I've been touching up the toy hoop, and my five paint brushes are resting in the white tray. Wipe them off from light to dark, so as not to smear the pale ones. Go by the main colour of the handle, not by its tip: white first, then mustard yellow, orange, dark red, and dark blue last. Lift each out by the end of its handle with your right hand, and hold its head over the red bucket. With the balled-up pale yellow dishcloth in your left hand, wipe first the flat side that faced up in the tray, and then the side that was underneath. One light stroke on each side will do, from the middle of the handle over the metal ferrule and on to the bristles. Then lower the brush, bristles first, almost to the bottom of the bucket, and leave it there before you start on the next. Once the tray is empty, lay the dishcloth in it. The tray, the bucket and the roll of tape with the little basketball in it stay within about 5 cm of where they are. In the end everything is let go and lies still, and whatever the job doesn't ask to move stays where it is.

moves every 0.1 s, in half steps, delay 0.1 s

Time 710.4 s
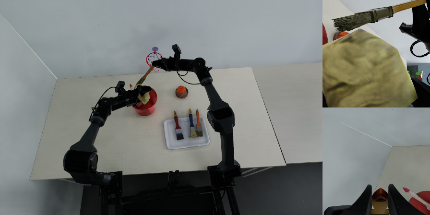C562 R484682410407524527533587537018 L471696375571541558548412503085

L467416550
L453448577
L448480597494502502490
L445492605492502501490
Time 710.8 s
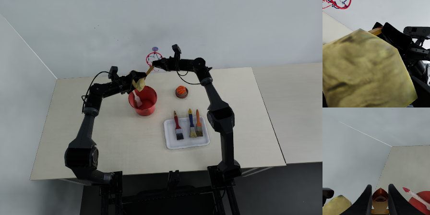C562 R484682410407524527533587537018 L467680382572539558548412500085

L465504608494502502490
L483512607
L522536596
L555554584
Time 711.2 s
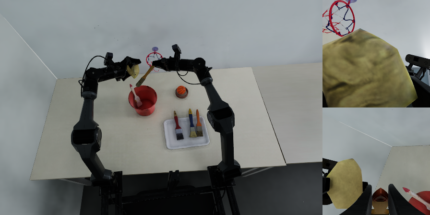C562 R484682410407524527533587537018 L460679403571540558548412501085

L568556564
L565548552
L549528523
L538512500
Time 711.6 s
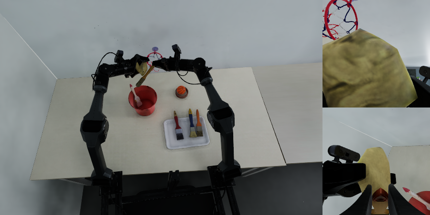C562 R484682410407524527533587537018 L469688413572542556548412503085

L517508489
L503510482
L492514473
L484518467
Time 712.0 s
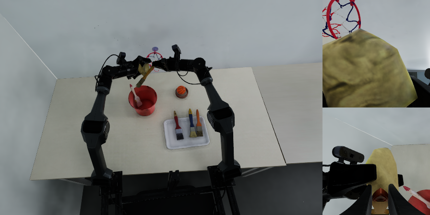C562 R484682409407524526533587537018 L471690413570542557549413504085

R502500504 L478522463
R502500504 L476522460
R502498504 L474522460
R502498504 L474522462
